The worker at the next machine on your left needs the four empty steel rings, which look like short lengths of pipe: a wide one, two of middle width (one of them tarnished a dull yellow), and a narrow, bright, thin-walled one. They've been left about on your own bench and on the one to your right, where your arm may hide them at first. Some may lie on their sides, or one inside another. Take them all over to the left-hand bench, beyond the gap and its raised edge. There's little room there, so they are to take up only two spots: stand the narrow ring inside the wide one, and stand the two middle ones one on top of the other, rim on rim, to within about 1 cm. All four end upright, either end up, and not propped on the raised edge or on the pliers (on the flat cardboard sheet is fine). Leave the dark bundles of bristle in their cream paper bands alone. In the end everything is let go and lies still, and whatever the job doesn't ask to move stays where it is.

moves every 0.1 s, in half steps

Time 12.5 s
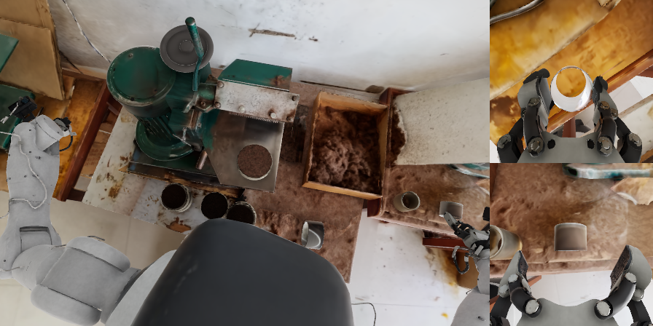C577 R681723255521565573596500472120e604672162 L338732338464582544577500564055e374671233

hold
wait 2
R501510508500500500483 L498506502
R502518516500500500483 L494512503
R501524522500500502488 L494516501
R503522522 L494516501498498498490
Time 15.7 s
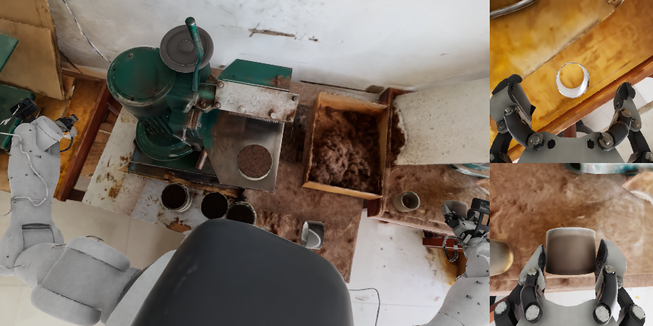C577 R682733262520565573596501472070e604675172 L337736338465583543576499564115e375671234

R502476500 L507480491
R502472500 L509478489
R504468501 L509474489
R504468501 L511476489
R504480500e507486489 L507486493
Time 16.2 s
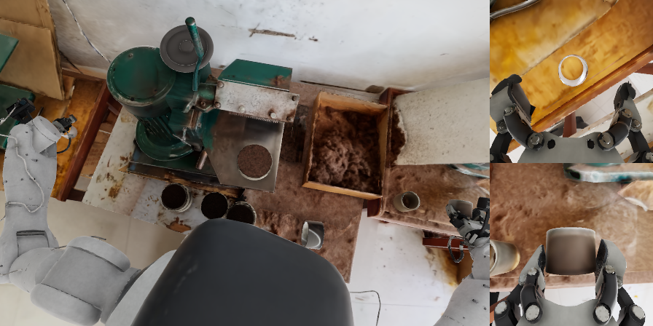C577 R682727262520565573596502472070e605674171 L339730335465583543577499564116e374670231

R504488500e507488493 L502496498
hold
hold
R502496500
R502496500
hold
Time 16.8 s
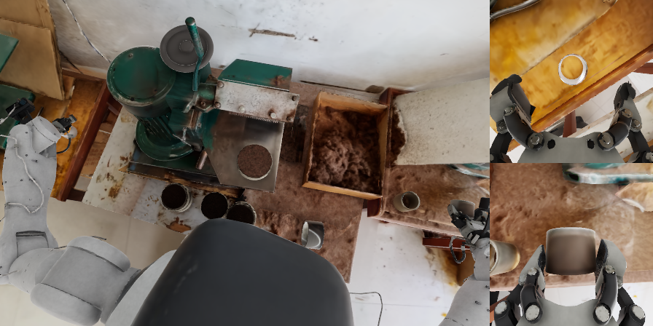C577 R682727262521565573596501472070e605672170 L339730335465583543577499564116e373670231

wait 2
L507492505502502498500e500500498
L523470523509502493500e498498500
L549434550520506483500e497496504
L573394571529510476500e495492509
L595354585539514471500e494490513
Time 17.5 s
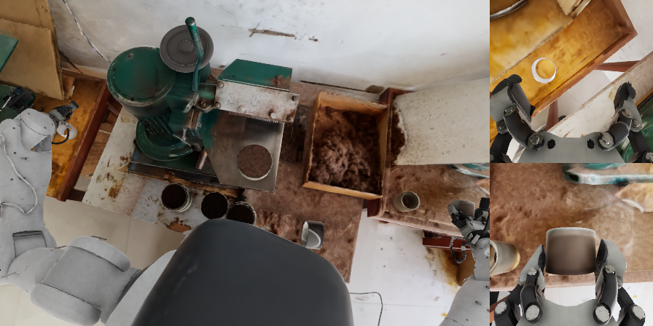C577 R682726262521565573596501472070e605672170 L351716345479580556578479559116e373669231

L613320585544520466500e494488513
L630288572548526466500e494486515
L646260552550534466500e492484517
L658244521550540467500e492484517
L661238484551544473500e492484517
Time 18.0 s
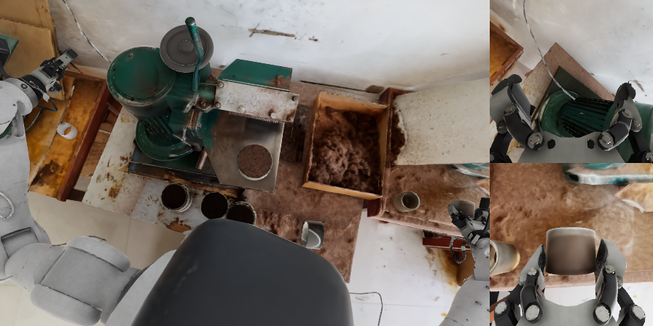C577 R682726262521565573596501472070e605672170 L387660357522550584574436519116e371665235

L664246445550546478500e494484515
L662266411546548484500e494484515
L655298386543550491500e494484513
L643332369538548495500e493484511
L626370365532544500500e495486511
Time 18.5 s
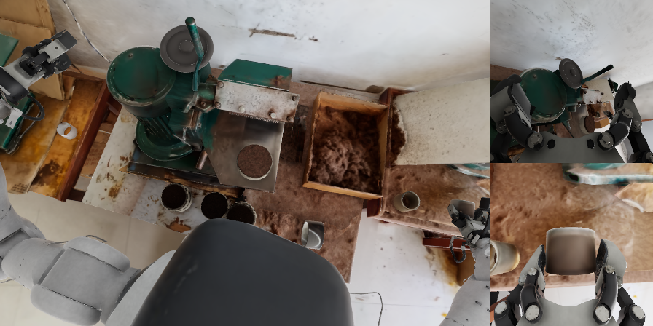C577 R682726262521565573596501472070e605672170 L427609331563515576561429463116e370662238

L609402371527538503500e495488509
L587434388521530505500e497490506
L562460414517522506500e499494504
L536478447510512503500e498498502
L515490478504504501500e500498502
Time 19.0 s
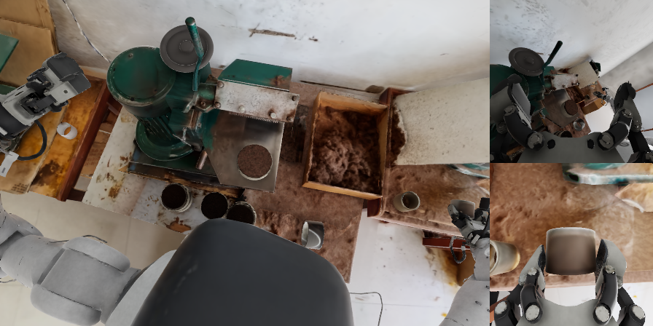C577 R682726262521565573596501472070e605672170 L443597309577507563553437443116e369660239

L503496496
hold
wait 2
R489484511502494500490e502496500
R463444539504482501490e508488497
R424390566506466501490e514478496
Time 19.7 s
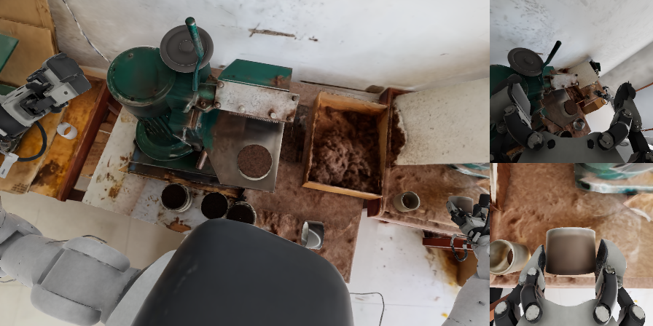C577 R676720266512564575598503481070e606670169 L443596309577507563553438442116e369660239

R383344581510450499490e517468494
R350324573509440493490e519462490
R331328547504432485490e519458490
R325350520500430480490e517458490
R346382497499438476490e515462490
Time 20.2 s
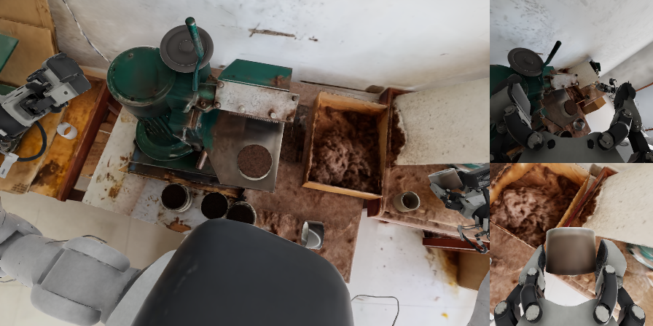C577 R639684279477562575595497532070e610662167 L443596309577507563553438442116e369660239

R379418485497452476490e511470491
R428454485498472484490e505482493
R473478493501488492490e502492498
R498496498
hold
